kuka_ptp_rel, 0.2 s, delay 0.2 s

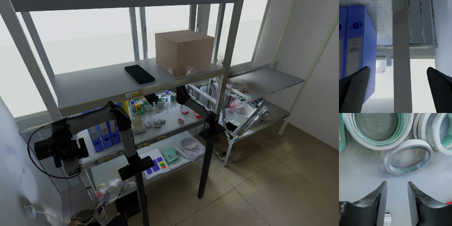R joints 34 153 155 -76 24 22, 474 -64 85, 44 -20 -87, 7 -96 26, 32. L joints 90 93 90 -86 29 -89, 112 597 233, 48 2 -87, 1 100 2, 87. Camera -678 503 901, 69 -43 -58, -53 -85 0

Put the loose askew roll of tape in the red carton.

R: PTP_REL {A1 -0.86, A2 -0.88, A3 -2.09, A4 1.33, A5 -0.75, A6 2.66}
R: GRIP(32.3)
